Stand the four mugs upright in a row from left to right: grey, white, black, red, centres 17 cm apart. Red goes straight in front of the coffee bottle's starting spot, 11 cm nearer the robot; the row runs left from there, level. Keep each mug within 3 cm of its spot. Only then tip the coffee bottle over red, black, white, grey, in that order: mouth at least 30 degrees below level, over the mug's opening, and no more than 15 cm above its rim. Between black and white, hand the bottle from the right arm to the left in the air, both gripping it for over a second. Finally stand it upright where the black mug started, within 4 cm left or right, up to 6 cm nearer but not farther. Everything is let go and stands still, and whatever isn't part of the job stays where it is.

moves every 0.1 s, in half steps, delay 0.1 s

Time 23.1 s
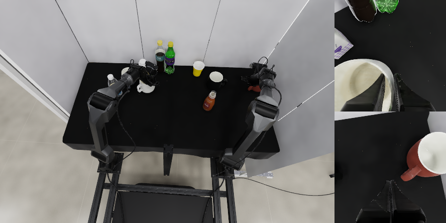C562 R624710411510588547597501477000 L480713412527590535582498442014

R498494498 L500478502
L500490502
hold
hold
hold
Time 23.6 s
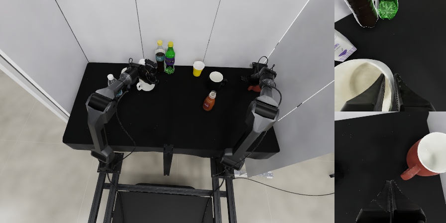C562 R624709410511588547597500477000 L480710412528589537581499442014

hold
R508498508500506500514
R517496513500512500508
R535494528498526502518
R548500540496538504512
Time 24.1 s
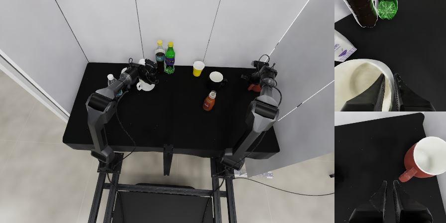C562 R626706413514587548596500472014 L480710412528589537581499441014

R558504543494548504523
R560506543496552504516
R549508530496542502514
R535512518498532502507
R518516507496518500500
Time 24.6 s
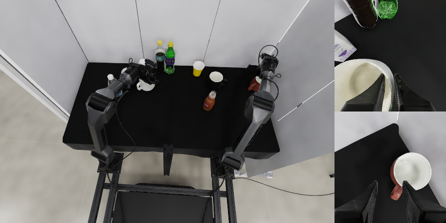C562 R637704421526587542584501445040 L480709412528589537581499441014

R508516504496508500500
R504516502
R502514500
R502516500
R502516500
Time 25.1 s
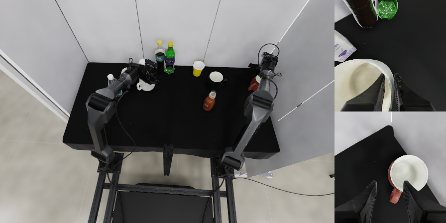C562 R638705422529587540581500441042 L480709412528589537581499441014

R500514500
R500508500
hold
hold
hold
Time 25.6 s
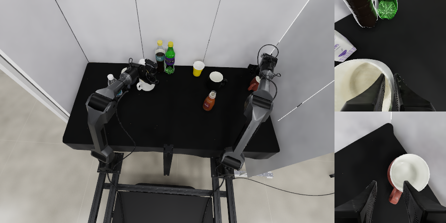C562 R638706422528588538581500441042 L480709412528589537581499441014

R504510506
R509520512
R515540519
R521552527
R523552529
R521548529
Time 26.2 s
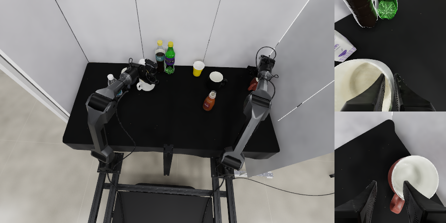C562 R640715425527589537581499441042 L480709412528589537581499441014

R517532521
R517518515
R512510507
R510504504
R508502502504500500460
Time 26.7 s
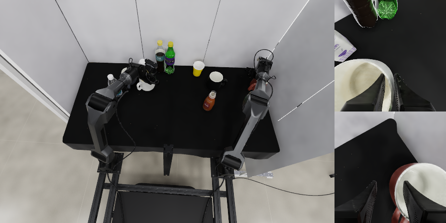C562 R641720428528588538581500441042 L480709412528589537581499441014

R508502502504500500460
R506502502502500500473
R504502502502500500489
R502502502502500500489
R502502502502500500489
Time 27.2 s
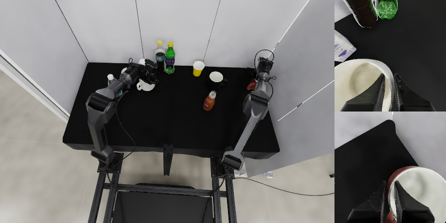C562 R642720428528588538581500441013 L480709412528589537581499441014

R498494502
R494484502
R484462503
R474440503
R474430499
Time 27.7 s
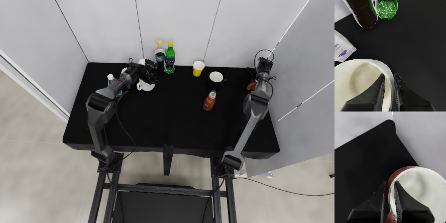C562 R642720428528588537581500441013 L480709412528589537581499441014

R472422503
R482430507508500498490
R492436506510500496490
R498442506510500496490
R500446504510502496490
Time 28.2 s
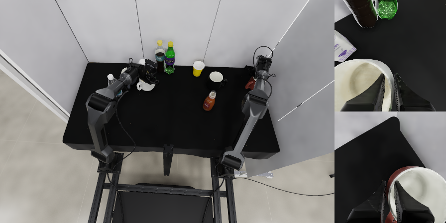C562 R638716427526590535581500441013 L480709412528589537581499441014

R498448504510500496490
R500448504510500496490
R500456504508500496490
R498472504
R498490502
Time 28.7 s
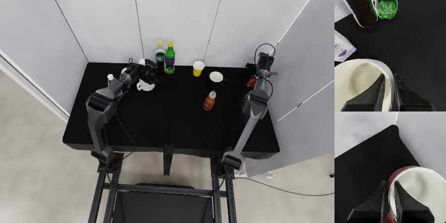C562 R638710428528588539581501441013 L480709412528589537581499441014

hold
hold
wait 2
R489494486 L504500490
R477488475 L507500480500498502490
R445478444500498500490 L512502451
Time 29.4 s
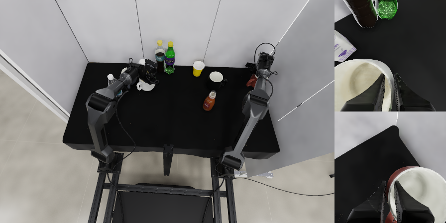C562 R637709427528588538581500441013 L480710412528589537581499441014

R420472421502494498490 L521500427498496502490
R401478398502492498490 L524498413
R395486387504490498490 L526496407
R397502380502488500490 L522498405
R398514376502486500490 L520500405
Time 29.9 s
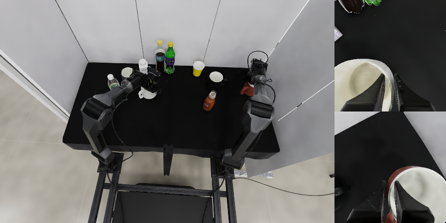C562 R616704404526588539584499445012 L485710394526590535582498443014

R400524376502484500490 L516500405502502500490
R400532376502482500490 L514502405
R395534381500476500490 L512504405502506500490
R389534385500472500490 L510506405502506500490
R375528399500460502490 L508506404504508500490
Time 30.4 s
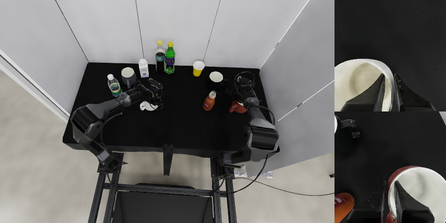C562 R594708376520588543591499458012 L488710374527590535581498442014

R364526412500450502490 L506508404504508500490
R351522427500438500490 L502518416504508500490
R341522437498430500490 L501528430504508500490
R352530446498432500490 L500536454504506500490
R366538456498438500490 L499538472
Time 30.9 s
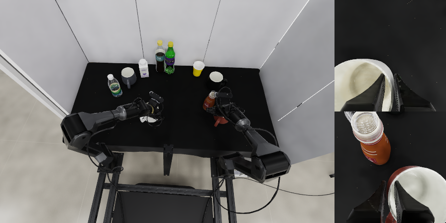C562 R566710362502588548600500495012 L489713359529589535579498439014

R415550472498460500490 L497536486
R457558486498480500490 L498534492
R488556495496492498490 L498528494
R498548494494498498490 L498526494
R500532496 L498522494498504504490
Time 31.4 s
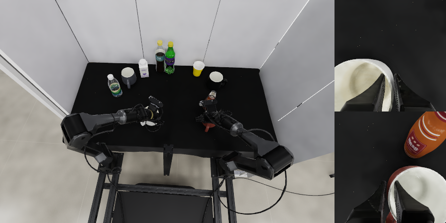C562 R553718357490587548598501518012 L489718357531588536579497439014

R500522498 L498518494498504504490
R500520498496498498527 L496516494500504506525
R500518498496498496527 L496516494500504504525
R502520496496500496520 L496516494498502504518
R504522494492500496500 L494518492498502506500
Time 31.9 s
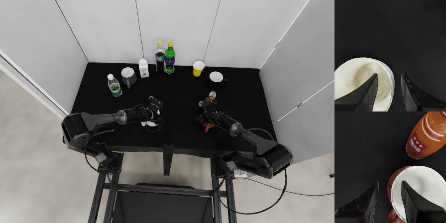C562 R552718358490586549598500519038 L490718357532587537578497437037

R504520492492502498500 L490518490496502506500
R504518492494502498500 L490516492496502506500
R502512494 L492516492496500506500
R502508496 L494512494
R502504498 L496508496
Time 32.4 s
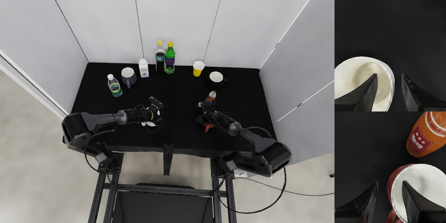C562 R552720357491588547598500519038 L489719357531588536577499436037

L496504498
L496502498
hold
hold
hold
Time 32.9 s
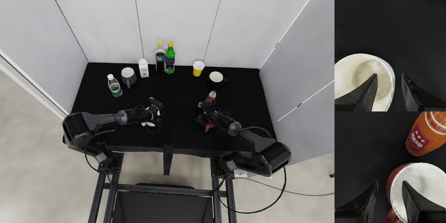C562 R553720357491588547598500518038 L489720356530589535577499437037

hold
R500488498 L500486500
R502476498 L498474500
R504442492 L494440496
R503412486 L494408492
R487398515500496500505 L481406533504490496505
R470400541498492500505 L469420573502478496505
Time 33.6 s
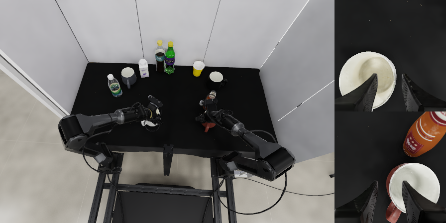C562 R553712356492588547598500518039 L487712356528589535578500438038

R456420586496486500500 L455448618502470498500
R449442614496486498500 L448470642502466498500
R462458634496486498500 L441488651500468500500
R476462641498490500500 L437492653500468500500
R518478639 L429492651502472498500
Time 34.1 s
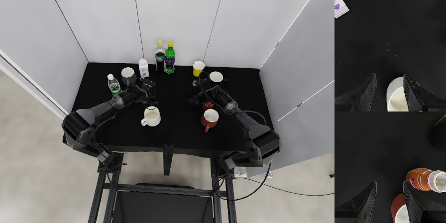C562 R543698381488589545596499527042 L475705383519589540591500458041

R550492636498500502500 L425492649504474498500
R580512627500502500500 L418494646504476498500
R591524620502504500500 L414496642504478500500
R597534606 L410498634504482500500
R600536600506504502500 L408500628504484500500
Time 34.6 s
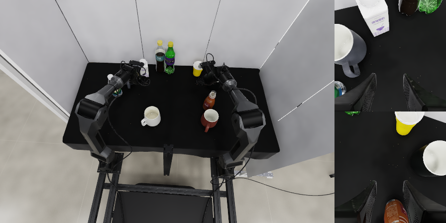C562 R558702407490590543597499525042 L459706413511589544597500476041

R579524575506504504500 L426500597504488498500
R560512555508502504500 L445498568504492498500
R529496531506500502500 L470494537
R513488517506500502500 L489490519
R504484510 L496486510
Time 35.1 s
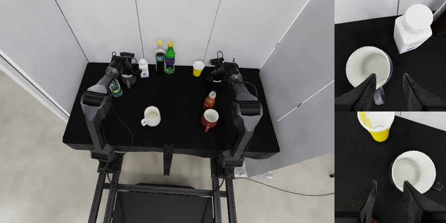C562 R569708417490589544597499523042 L448709426509589544598500482041

R502486508 L496486508
R502486508 L496486508
R504486508 L496488508
R504488506 L496490506
R502492504 L498494504
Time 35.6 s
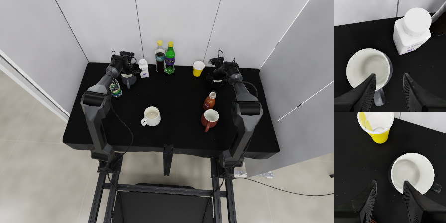C562 R569707417489588546597500523042 L448707427509589545598499481041

R500494502 L498496502
R500496500
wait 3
R498508506 L500510508
R499518512 L501520514
R495538524 L503538524
R491558530 L505554532
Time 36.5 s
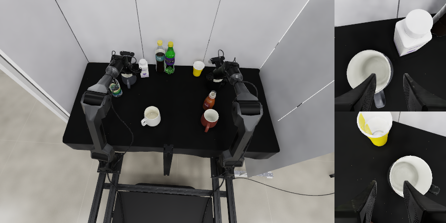C562 R569708419489588547597500523042 L448710428509589545598499481041

R489564530 L505556534
R487560529 L505554532
R489544523 L503538524
R491532514 L503524518
R490520506 L503510512
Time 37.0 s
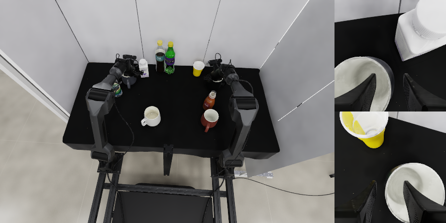C562 R570718424490588547598500522042 L449720433509589544598499481041

R490512502 L502502510
R490508500500498500460 L502500506504500500460
R490508500498498500460 L502500506504500500460
R492508500498498500473 L502502504502500500474
R496508498498498500490 L500504502502500500485
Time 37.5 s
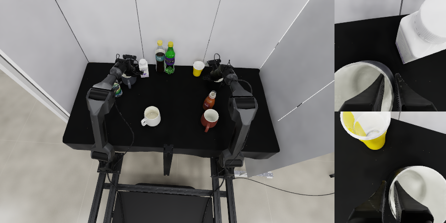C562 R569719425489587547597500522011 L449720434509589545598499482016

R498508498498500500490 L500502502502500500485
R498508498498500500490 L500502502502500500485
R498498498 L500494500
R496490496 L500486498
R494468492 L500464492
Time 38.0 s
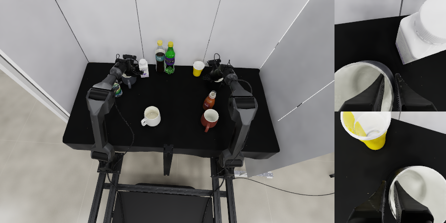C562 R568719425489588547597500522011 L449720434509588546598499482016

R491446488 L499442486
R489436486502500500490 L499432484
R494426490506500500490 L499424488
R500430498510500498490 L502428498508502500490
R504434506514500497490 L504440504510502500490
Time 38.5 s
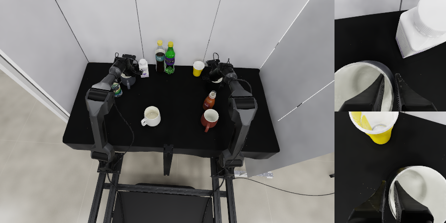C562 R566717422488590541597502523011 L448717431508591542598499482016

R504442510514500497490 L504450504510502500490
R504446510514502499490 L504456504510500500490
R504448510514502499490 L504456504508500500490
R504448510514502499490 L504456504508500498490
R504456510512500499490 L504462504508502500490
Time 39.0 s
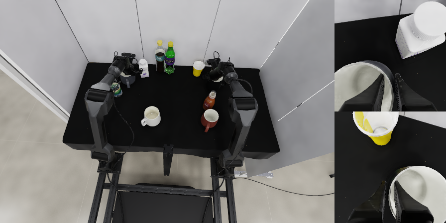C562 R566713422489589543597501523011 L448713431509590543598499482016

R502472508508500500490 L504474504506502500490
R502488506 L502488502
R502498502
hold
hold
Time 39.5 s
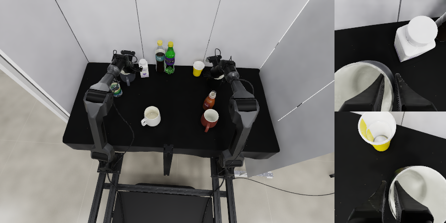C562 R566709423489588546597501523011 L449710431509588546598499482016

R486500495500498498490 L507502488
R467498485500496498490 L517502477500504500490
R426498463498492500490 L536506444500510500490
R391502441496488500490 L549508420500514500490
R370504422496484500490 L548512398500514500490
R366506410496482500490 L541516388500514500490
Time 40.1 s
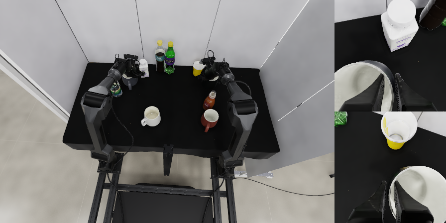C562 R552708415487588545596499530011 L456710419512589544597499475016

R373506397496482500490 L521520383502510500490
R381506391498482500490 L503526382502508500490
R391510383498480500490 L481524383
R398512376498480500490 L465522385500498500490
R408514370498478500490 L457514388
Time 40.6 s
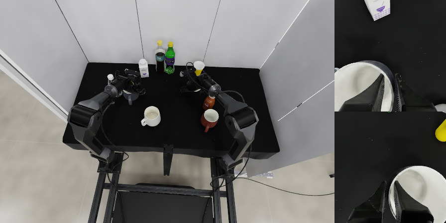C562 R526708392480588542590500544011 L456712393515589543595499470016

R416516364498478500490 L455506386
R430518357498476500490 L455502386
R439522351498476500490 L455502384500496500490
R456536364498478500490 L464524407
R469548379498480498490 L471548429494496502490
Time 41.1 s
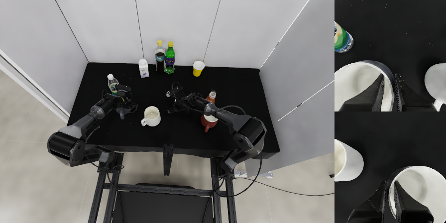C562 R510709362471588538581501559011 L447711370515587546596499472016

R485558423500488498490 L484558459494498502490
R496560458500494496490 L493554480
R501550484 L498538496
R504540494 L500530500
R506534496 L500524500
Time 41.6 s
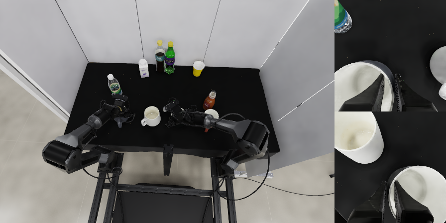C562 R508716353468587538578501563011 L445717365514588546596499472016

R508528496496500494490 L498522498
R508524494496500494528 L498520498494500502523
R508524494496500494528 L498520496494500502523
R510524494496500494521 L498520496494500502517
R514526491494500492500 L496522494492500502500
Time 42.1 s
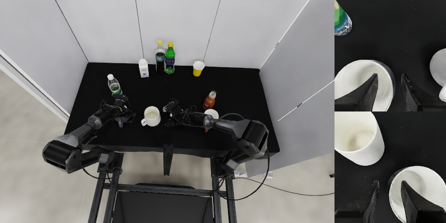C562 R507717354466586539577501563038 L445717366515587547596499472037

R514526491494500490500 L496522492492500502500
R512524491494500492500 L496518492494500502500
R510520494494502494500 L498512492
R508514496496502496500 L498508494
R506508496 L498506496
